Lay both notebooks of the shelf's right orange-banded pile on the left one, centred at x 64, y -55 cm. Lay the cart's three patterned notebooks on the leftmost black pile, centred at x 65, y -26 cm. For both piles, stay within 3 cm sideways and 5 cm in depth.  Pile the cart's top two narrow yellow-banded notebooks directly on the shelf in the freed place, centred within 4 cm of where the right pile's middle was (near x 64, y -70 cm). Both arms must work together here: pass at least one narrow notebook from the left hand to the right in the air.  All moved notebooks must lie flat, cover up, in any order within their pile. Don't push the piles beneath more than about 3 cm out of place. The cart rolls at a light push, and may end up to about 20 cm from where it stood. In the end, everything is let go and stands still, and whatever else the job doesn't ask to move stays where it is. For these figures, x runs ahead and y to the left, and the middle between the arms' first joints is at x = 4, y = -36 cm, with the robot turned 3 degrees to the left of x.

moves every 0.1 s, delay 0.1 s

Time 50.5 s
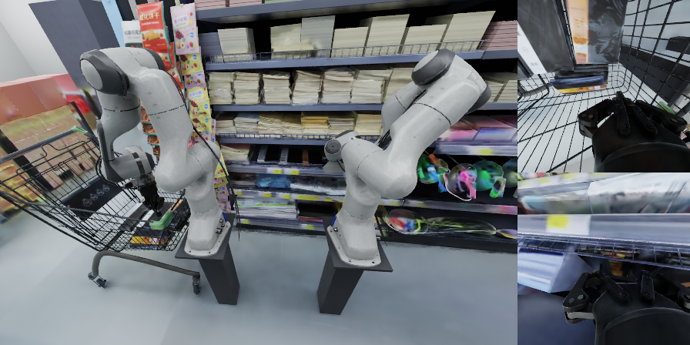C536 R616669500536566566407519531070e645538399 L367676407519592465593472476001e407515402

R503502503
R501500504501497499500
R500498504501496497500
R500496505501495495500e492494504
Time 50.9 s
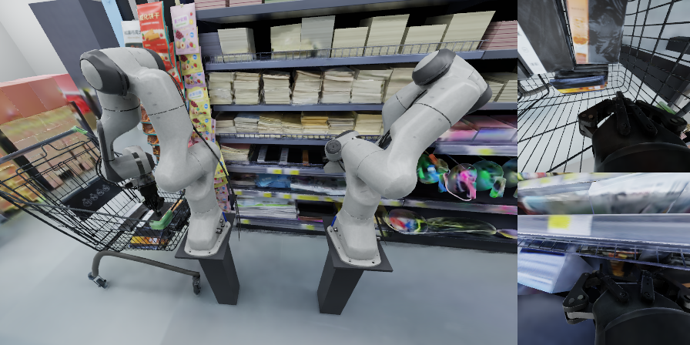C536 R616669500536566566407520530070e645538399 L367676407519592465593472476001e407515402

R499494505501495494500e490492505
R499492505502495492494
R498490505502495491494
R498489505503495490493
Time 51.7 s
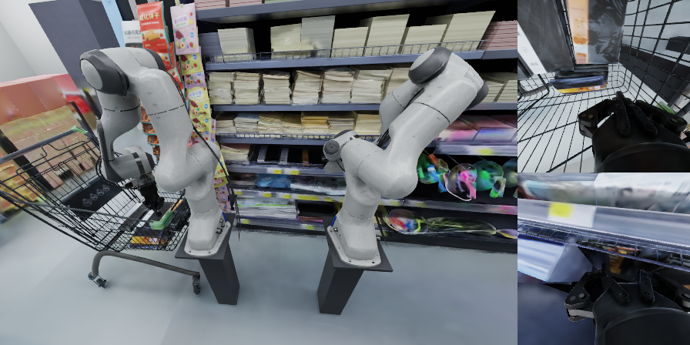C536 R615667501538563568408529525062e642536401 L367676407519592465593472476001e407515402

R498486503503494486500
R498485503503493485493
R497485503503493485493
R497485502503493485492
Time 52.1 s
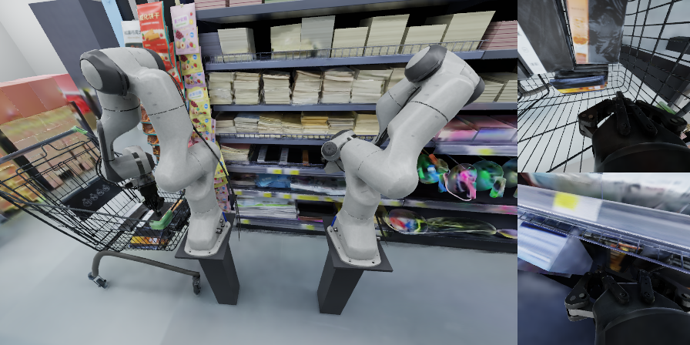C536 R615665502541559570410538520055e639534402 L367676407519592465593472476001e407515402

R497486502503493485500e472483510
R497486502503493485495e472484510
R498486502503494485500
R499486502503494485495
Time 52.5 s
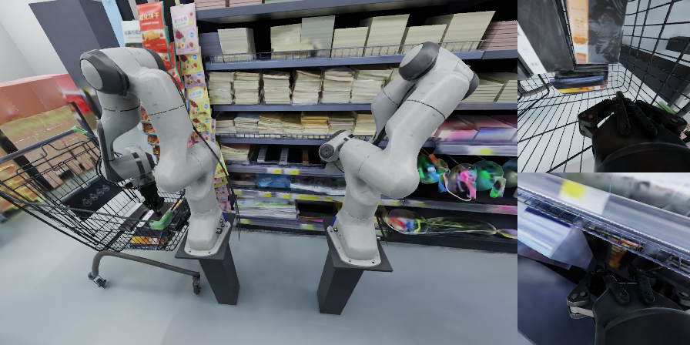C536 R613662502543554572414549515050e634532405 L367676407519592465593472476001e407515402

R499487502503494485500
R500489502503496488500
R501491502503497491500
R501493502503498494500
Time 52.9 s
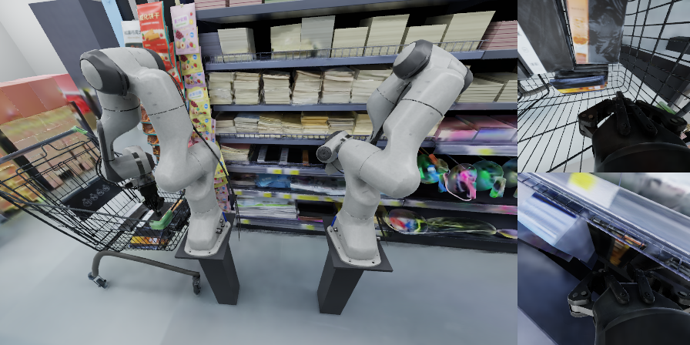C536 R612661502545550574418556512047e632530406 L367676407519592465593472476001e407515402

R502494502503498495500
R502494502503499496500
R501494502503499496500
R500494502503498497500
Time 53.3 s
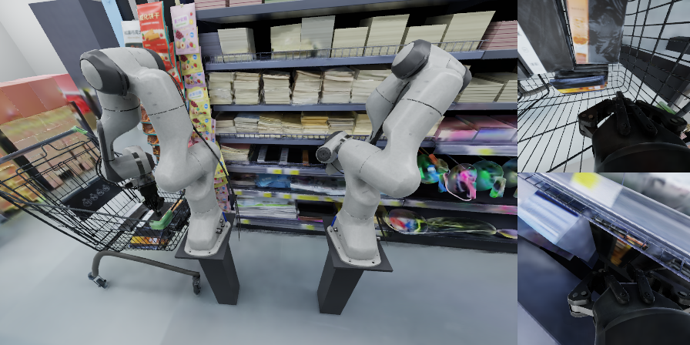C536 R613661502546549574419558512047e631530407 L367676407519592465593472476001e407515402

R499495501502499498500
R500497500
hold
hold
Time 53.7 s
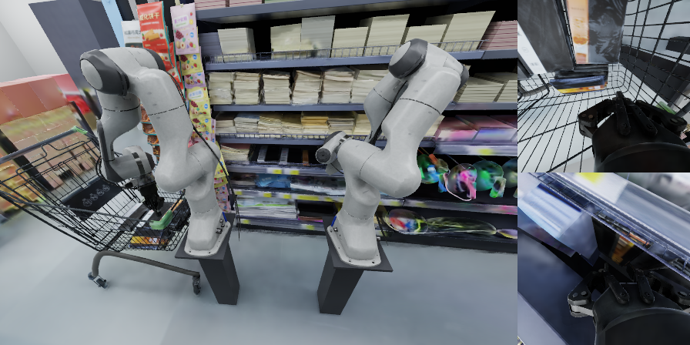C536 R613659503547547575421560512047e629529407 L367676407519592465593472476001e407515402

hold
hold
hold
hold
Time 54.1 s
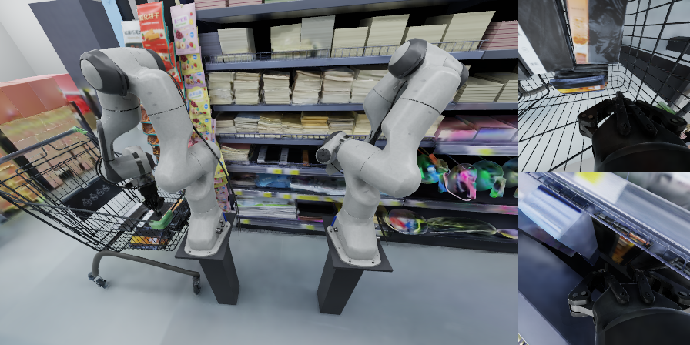C536 R613659502547547575420559513047e629529407 L367676407519592465593472476001e407515402

hold
R500504501500502507505
R500506501499504514505
R500510501498507520509
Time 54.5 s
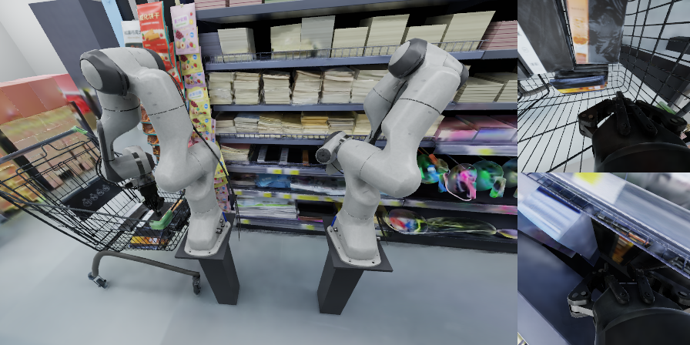C536 R613660502546547575418556515052e629529406 L367676407519592465593472476001e407515402

R501512502497508523505
R501513503497509524508
R500515503498510525500
R499515503498510524507
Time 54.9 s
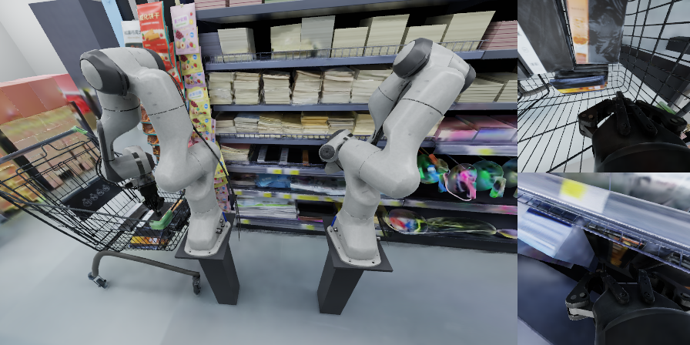C536 R614663501541557571410537522061e633530404 L367676407519592465593472476001e407515402

R498515503498510523500
R498514503498508520505
R498512504498506517500
R498511504498504513500
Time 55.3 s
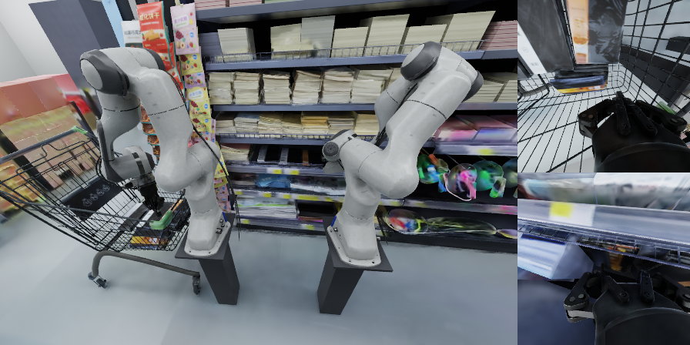C536 R615666501538562569407525529067e637533402 L367676407519592465593472476001e407515402

R498509505498502509500
R498508505498501507500
R498508505499500506500
R501506504499500505500
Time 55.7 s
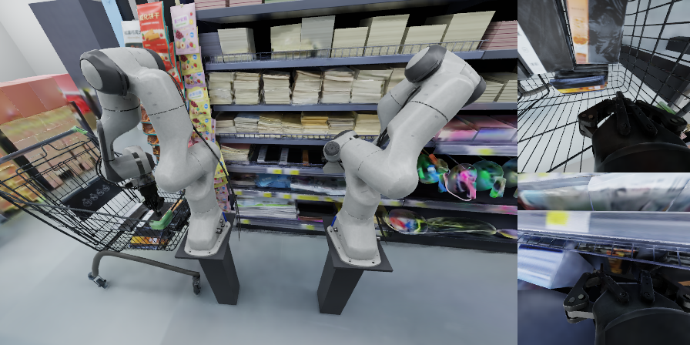C536 R615668501537564568407521531067e640535402 L367676407519592465593472476001e407515402

R504505504499500505500
R505504504499500504500
R506503504499499504500
R506503504499499504500
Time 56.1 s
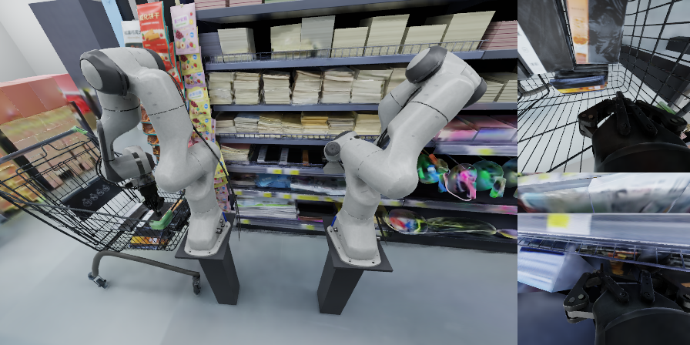C536 R616669500537564568407520531067e641535401 L367676407519592465593472476001e407515402

R508503504499499504500
R510503503499500504500
R513503503499500504500
R512503503499500504500
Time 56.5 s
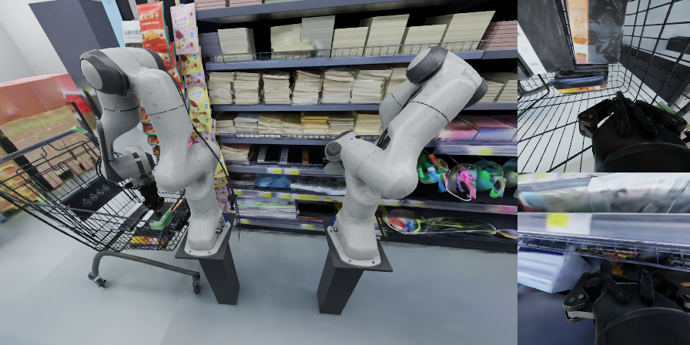C536 R616669500536564568407520530067e641535401 L367676407519592465593472476001e407515402

R512502503499501503500
R512502502498501503500e508504494
R512502502498501503500
R512502502498501502500
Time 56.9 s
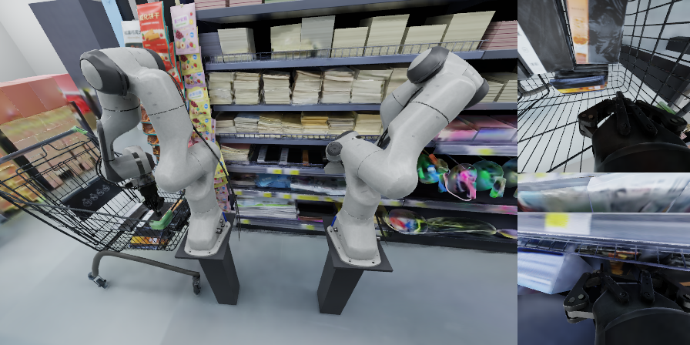C536 R616669501535564568406519530067e642536401 L367676407519592465593472476001e407515402

R512502502
R511502501
R510502500
R509502500
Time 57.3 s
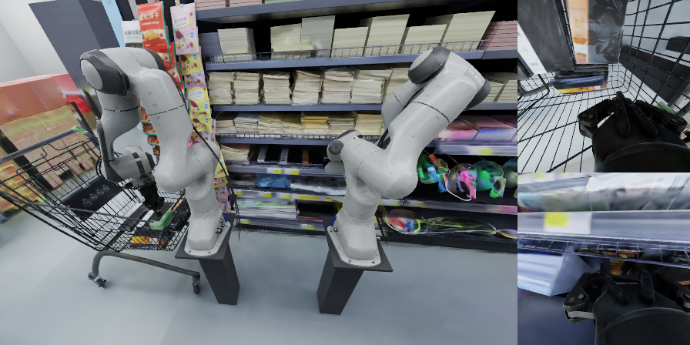C536 R617669501533566568406516530067e642536400 L367676407519592465593472476001e407515402

R507501500
R506501501
R506501501
R506501501
R506501501
R506501501
R506501501
R506501501
R506501501
R506501501
R506501501
R507500501
R507499501
R507498501
R507496501
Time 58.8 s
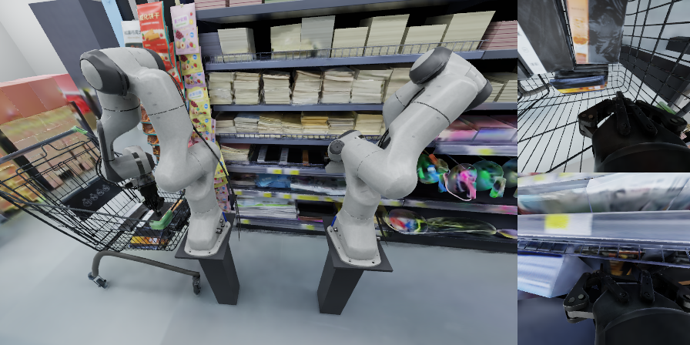C536 R618669501533566568406515530067e643536399 L367676407519592465593472476001e407515402

R508495501500500497500
R508495501500499497500
R508492502500499495500
R508490503501498493500
